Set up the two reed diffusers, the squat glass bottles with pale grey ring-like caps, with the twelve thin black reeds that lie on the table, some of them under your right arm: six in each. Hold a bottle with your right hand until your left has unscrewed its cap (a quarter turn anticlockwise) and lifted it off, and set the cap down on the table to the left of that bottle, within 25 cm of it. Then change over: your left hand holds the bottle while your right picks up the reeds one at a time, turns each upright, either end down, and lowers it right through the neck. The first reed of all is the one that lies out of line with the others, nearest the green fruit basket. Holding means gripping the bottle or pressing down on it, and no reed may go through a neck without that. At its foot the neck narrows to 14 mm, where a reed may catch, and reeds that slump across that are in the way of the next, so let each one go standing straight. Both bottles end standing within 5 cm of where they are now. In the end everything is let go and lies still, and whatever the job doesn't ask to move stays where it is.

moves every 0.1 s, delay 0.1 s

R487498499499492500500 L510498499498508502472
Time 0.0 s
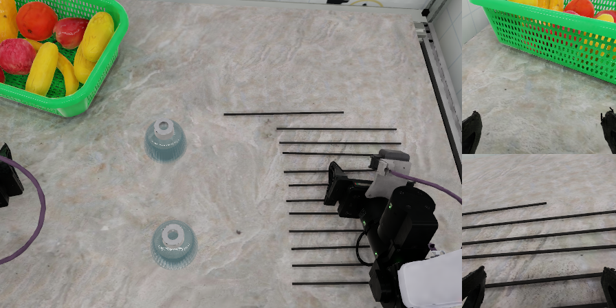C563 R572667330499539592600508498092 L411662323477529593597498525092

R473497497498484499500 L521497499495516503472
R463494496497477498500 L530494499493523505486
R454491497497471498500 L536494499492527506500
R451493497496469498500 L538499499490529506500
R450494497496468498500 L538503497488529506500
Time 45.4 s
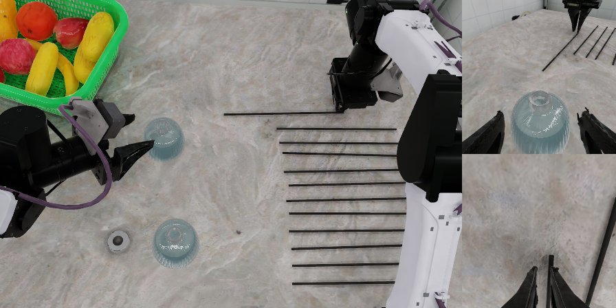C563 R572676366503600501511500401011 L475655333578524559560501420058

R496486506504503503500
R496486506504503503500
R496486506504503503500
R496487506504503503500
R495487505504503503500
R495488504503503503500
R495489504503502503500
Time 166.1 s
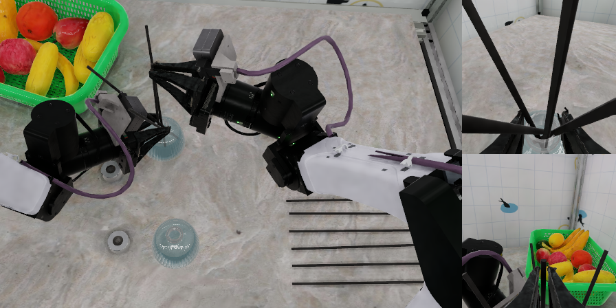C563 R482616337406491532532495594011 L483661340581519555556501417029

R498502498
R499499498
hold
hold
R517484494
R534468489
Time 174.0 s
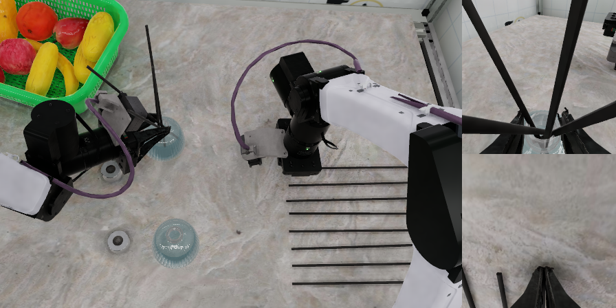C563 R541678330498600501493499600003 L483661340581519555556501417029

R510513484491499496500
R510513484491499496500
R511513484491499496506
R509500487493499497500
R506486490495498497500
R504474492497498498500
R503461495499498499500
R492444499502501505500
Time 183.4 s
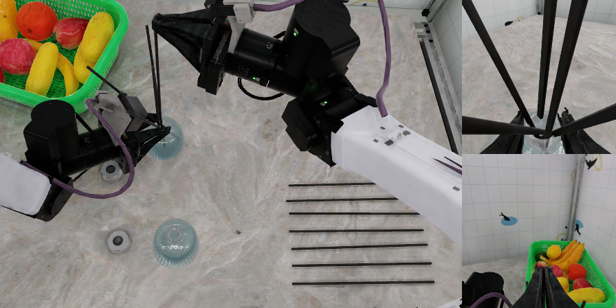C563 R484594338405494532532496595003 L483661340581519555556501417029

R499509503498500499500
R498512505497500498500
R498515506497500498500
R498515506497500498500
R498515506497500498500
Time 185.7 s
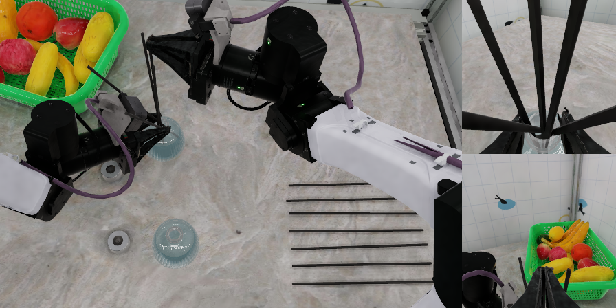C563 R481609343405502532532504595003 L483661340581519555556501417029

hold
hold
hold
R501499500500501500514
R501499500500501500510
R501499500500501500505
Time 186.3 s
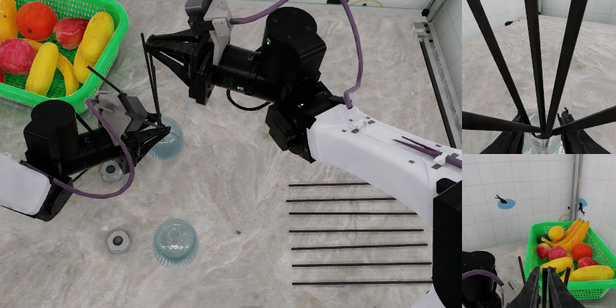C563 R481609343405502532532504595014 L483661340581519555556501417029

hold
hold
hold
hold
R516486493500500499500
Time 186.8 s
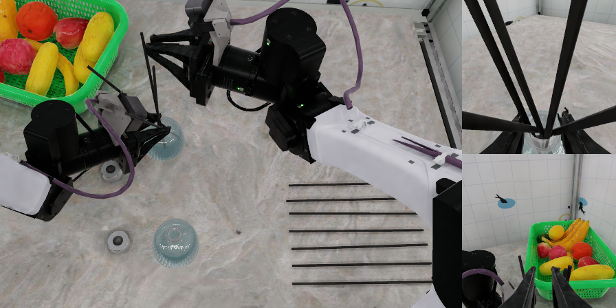C563 R481609343405503532532504595013 L483661340581519555556501417029

R531473486500500498500
R540474481500498492500
R543475480501497488500
R538489480499495484500
R532502480496493481500
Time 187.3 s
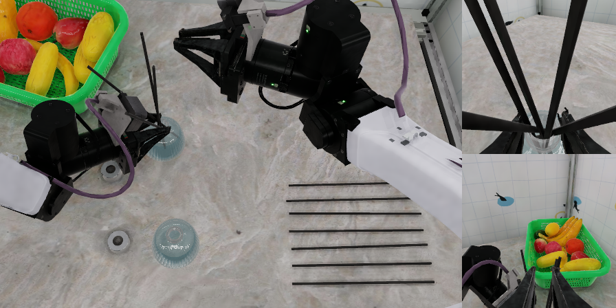C563 R493603340406510533533501594013 L483661340581519555556501417029

R531503481496493480500
R532500478497493481500
R533499476498492481500
R534500474497492481500
R534506473497491479500
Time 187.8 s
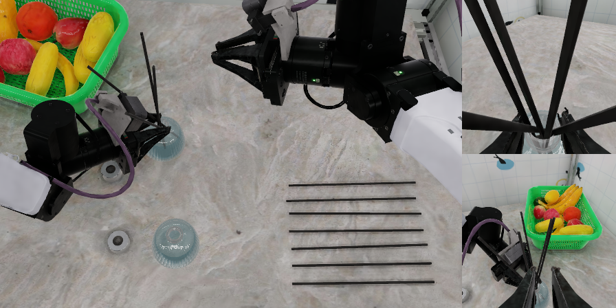C563 R504606338410532530530497595013 L483661340581519555556501417029

R535513471496491478500
R534523471495491476500
R533534474494492474500
R525529480494494479500
R524535483493495479500
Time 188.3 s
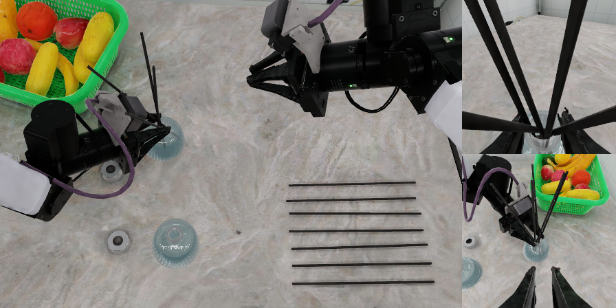C563 R515612332419555523521490597013 L483661340581519555556501417029

R525537485494495478500
R522529488495496481500
R523532489495496480500
R525535488495496479500
R522529489495496482500
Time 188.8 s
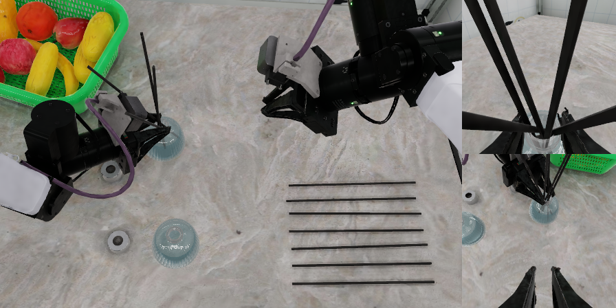C563 R523625329435574517513488598013 L483661340581519555556501417029

R523535486494496480500
R525541483492495478500
R522538483492496480500
R523540483491496479500
R524542481492495477500
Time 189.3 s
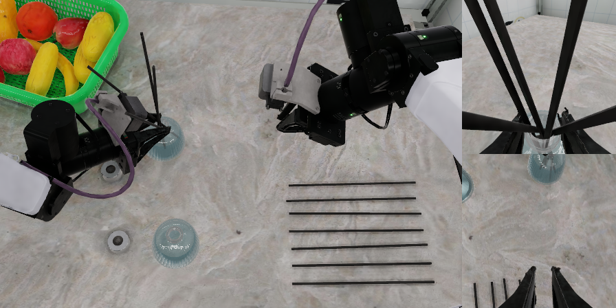C563 R530637329453587516508486599013 L483661340581519555556501417029

R520535482492495480500
R523538481492495479500
R525539483492495477500
R522534483493496480500
R522536485493496479500
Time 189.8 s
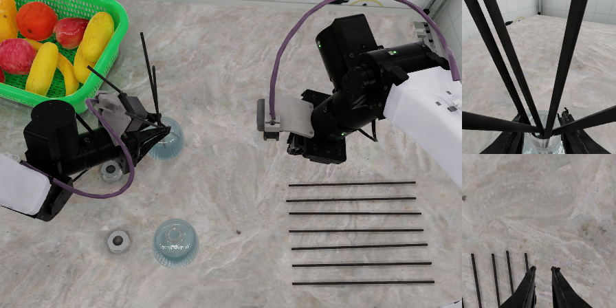C563 R537651325475596510501490599013 L483661340581519555556501417029

R522535488494496478500
R519531490495496481500
R514530493495497486500
R511525496496498490500
R508523497497498493500
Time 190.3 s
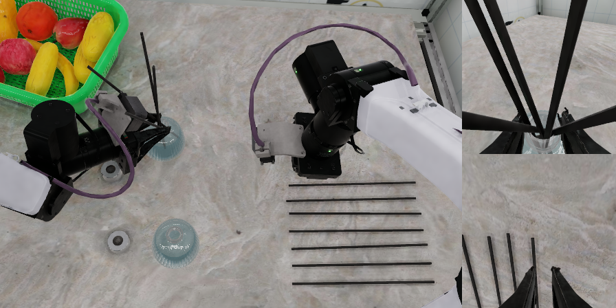C563 R542662324492599508497492600013 L483661340581519555556501417029

R506520496496498495500
R504517495496498496500
R504514495496498496500
R504514494496498496500
R504514493496498496500
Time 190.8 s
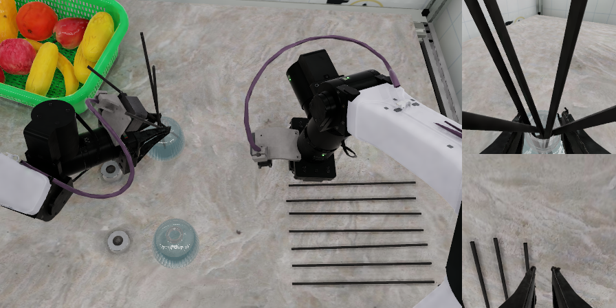C563 R542668326494599509497491600013 L483661340581519555556501417029

R504514492495498496500
R504513492495498497500
R504510491495498497500
R504507490495498497500
R504505490495498497500
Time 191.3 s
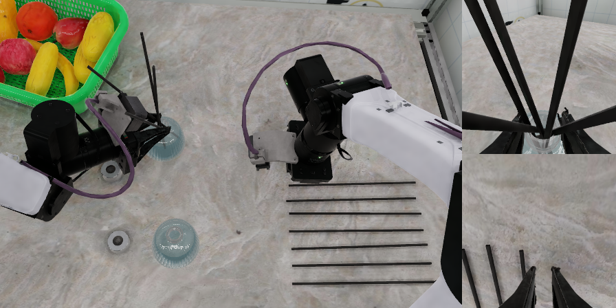C563 R542671326495599509496490599013 L483661340581519555556501417029

R504505490495498497500
R504505489494498497500
R505505489494498497500
R505505489494498497500
R505505489494498497500
R505505489494498497500
R505505489494498497500
R505503489495499497500
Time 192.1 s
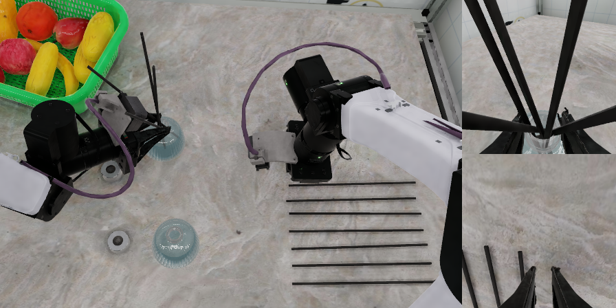C563 R542671326495599509495491599013 L483661340581519555556501417029

R504502489495499497500
R504502489495499497500
R504502489495499497500
R504502489495499497500
R504502489495499497500
R504502489495499498500
R504502489495499498500
R503502489495499498500
R503502489495499498500
R504502490495499498500
R504502489495500498500
R504502490495500498500
R503502490495500498500
R503502490495500498500
R503502490495500498500
R504502490495500498500
R503502490495500498500
R503501491496500498500
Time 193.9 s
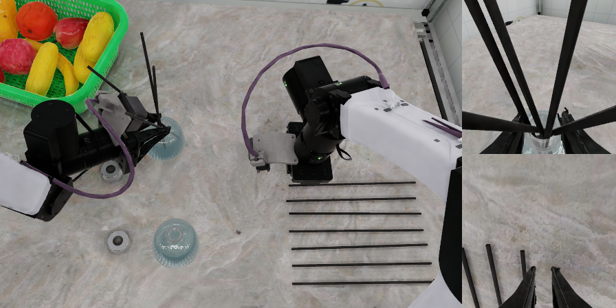C563 R543672326496600508495492600013 L483661340581519555556501417029

R502501493497500498500
R502501494497500499500
R502501494497500499500
R502501494497500499500
R502501494497500499500
R505509489494500498512
R507516484491500496512
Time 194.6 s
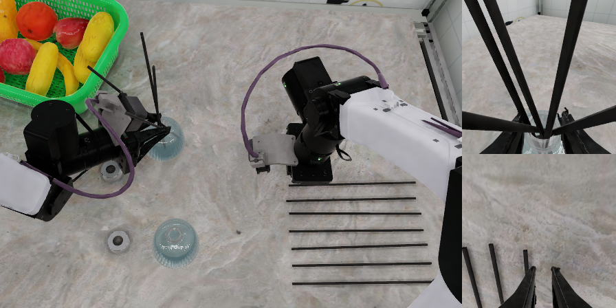C563 R543672325496600507494493600018 L483661340581519555556501417029

R507520483490500496507
R506520484490500496500
R505516487492500497500
R504513489493500497500
R504512490493500498500
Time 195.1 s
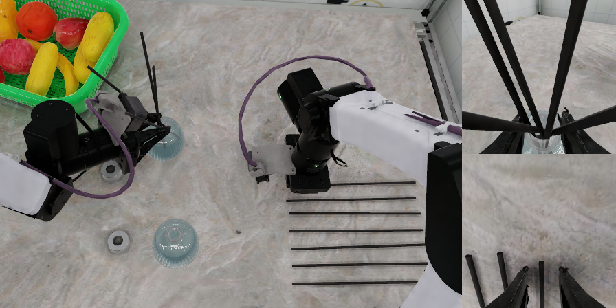C563 R544678322500600499494501600025 L483661340581519555556501417029

R504513489493500497500
R504513489493500497495
R504513489493500497495
R504513488493500498493
R505513487493500498493
R505513486493500497493
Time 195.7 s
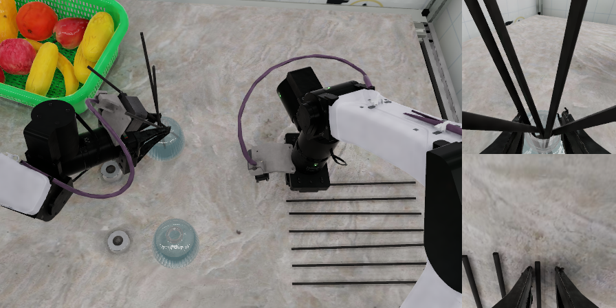C563 R544678323500600500494500600015 L483661340581519555556501417029

R505513485492500497494
R505513484491500497495
R505513483491500497495
R505513483491500497495
R505513482491500498495
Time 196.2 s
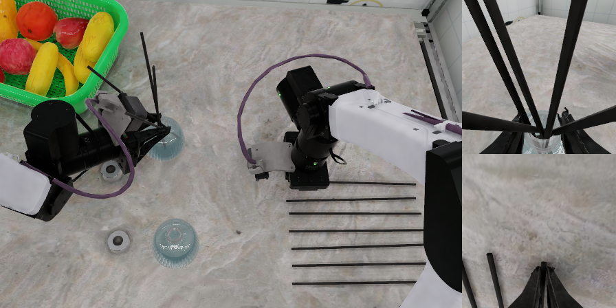C563 R544678324500600501494499600003 L483661340581519555556501417029

R505513482491500498500
R505513482491500498500
R505513482491500498500
R504500485493500498506
R502487488495500499500
R501475491497500500500
R498462496501500501500
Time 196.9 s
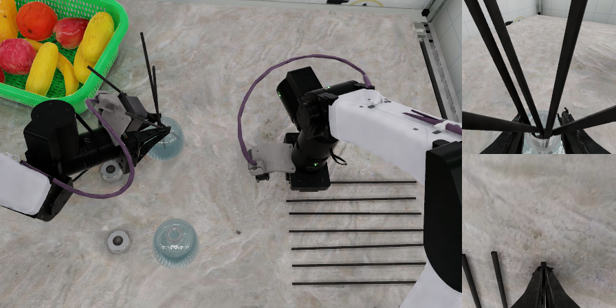C563 R545678321502600497494503600003 L483661340581519555556501417029

R485444506505501507500
R473431511507502512500
R461427511506503518500
R454430507504504522500
R452432502501505525500
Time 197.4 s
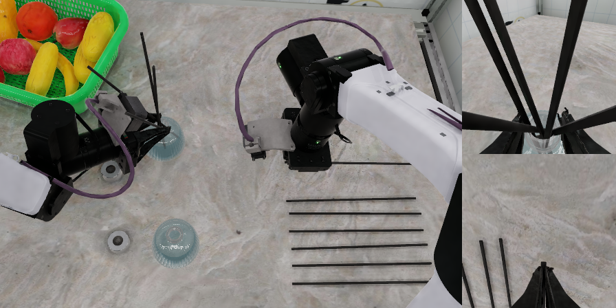C563 R538661327493600505494495600003 L483661340581519555556501417029

R451431501501505527500
R451428502502506529500
R450426502503506531500
R452425501503505532500
R453422501504505533500
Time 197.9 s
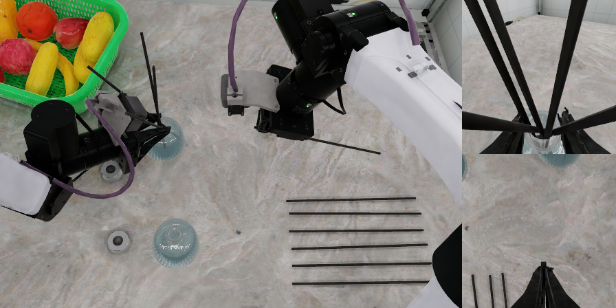C563 R519638331464593509502491600003 L483661340581519555556501417029

R457421501504505534500
R458420501505505534500
R461421501506504534500
R462420503508504535500
R471433503509502528500
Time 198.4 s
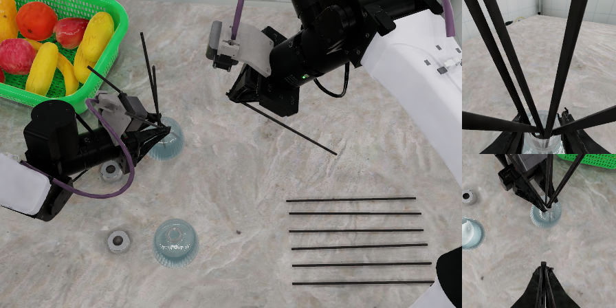C563 R507620332439578513513493599003 L483661340581519555556501417029

R472432503510502529500
R472430503511502531500
R471427503512502534500
R472427501512502536500
R474430500512502536500
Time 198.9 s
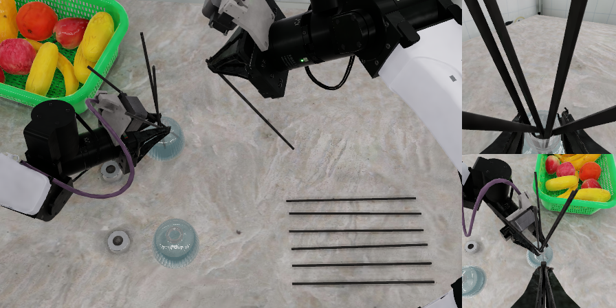C563 R500605335421558522522493597003 L483661340581519555556501417029

R476431500512501536500
R478432499513501535500
R480432498515501534500
R483434496515501533500
R485434494516501533500
